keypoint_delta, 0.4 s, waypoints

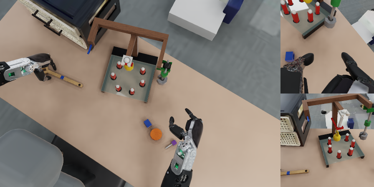R 161 952 140, -23 68 69, 88 -16 45, 53, tips 22 9 163, 10 72 151, -2 34 79, -16 33 80, -26 24 71. L -372 1089 342, 16 98 -7, 40 0 91, 33, tips -23 18 162, -10 62 148, 2 34 81, 17 32 80, 27 23 72. Camera 1097, 1 97 23, 100 -1 0

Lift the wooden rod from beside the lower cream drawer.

R500500500494501497506499503t500500500i500500500 L500500500486500470513501531t500512496i500491498
